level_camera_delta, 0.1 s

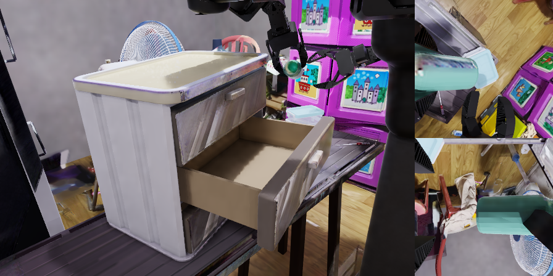R 347 227 1015, -85 35 39, -18 -89 42, 80. L 257 178 915, 37 84 40, 92 -29 -25, 52. Camera 457, -3 40 91, 100 7 0

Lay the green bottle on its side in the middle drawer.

R507498503500500500501 L503495488502503498487
